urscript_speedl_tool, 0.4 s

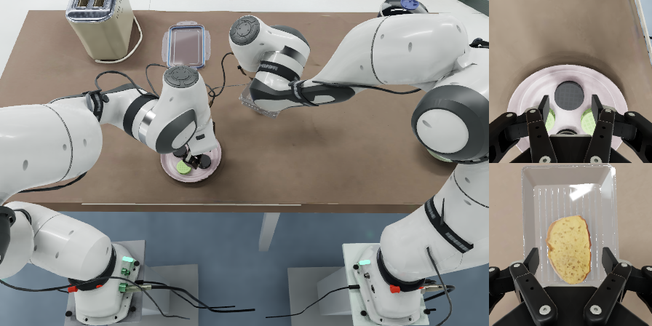R 76 829 688, 22 91 34, 86 -2 -52, 79. L -114 862 449, 2 100 -1, -41 0 -91, 56. Camera 911, 1 89 45, 100 -1 0

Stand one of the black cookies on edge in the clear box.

speedl(in_tool([-0.015, 0.040, -0.089, 0.51, -0.38, -0.24]), a=5) # right
rq_move(172) # right
speedl(in_tool([0.001, 0.001, 0.057, 0.01, -0.01, 0.00]), a=5) # left
rq_move(93) # left
